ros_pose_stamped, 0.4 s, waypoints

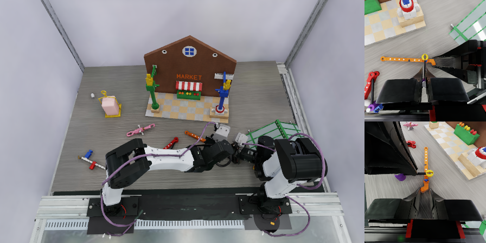R 231 -165 19, 47 84 -28, 87 -49 1, 24. L 227 -121 62, 72 -36 -59, -44 -90 1, 4. Camera -162 7 966, 50 1 -87, -1 -100 -2
right_pose: {position: {x: 0.2310, y: -0.1653, z: 0.0186}, orientation: {x: -0.688, y: -0.407, z: -0.522, w: 0.298}}
right_gripper: {position: 0.0236}
left_pose: {position: {x: 0.2266, y: -0.1214, z: 0.0616}, orientation: {x: 0.869, y: -0.199, z: 0.440, w: 0.106}}
left_gripper: {position: 0.0044}

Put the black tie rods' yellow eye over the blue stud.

right_pose: {position: {x: 0.2310, y: -0.1655, z: 0.0187}, orientation: {x: -0.688, y: -0.407, z: -0.522, w: 0.298}}
right_gripper: {position: 0.0000}
left_pose: {position: {x: 0.2212, y: -0.1236, z: 0.0456}, orientation: {x: 0.870, y: -0.219, z: 0.428, w: 0.111}}
left_gripper: {position: 0.0000}
